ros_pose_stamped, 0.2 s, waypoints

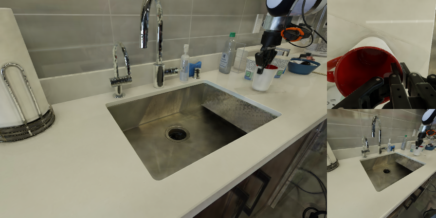R 519 -146 101, 0 -1 -100, -3 100 -1, 6. Camera 117 606 329, 73 -44 -52, -51 -86 2
pose: {position: {x: 0.5193, y: -0.1463, z: 0.1013}, orientation: {x: -0.016, y: 1.000, z: -0.007, w: 0.002}}
gripper: {position: 0.0061}

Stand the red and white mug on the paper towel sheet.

pose: {position: {x: 0.5199, y: -0.1457, z: 0.0990}, orientation: {x: -0.020, y: 1.000, z: 0.000, w: 0.009}}
gripper: {position: 0.0000}
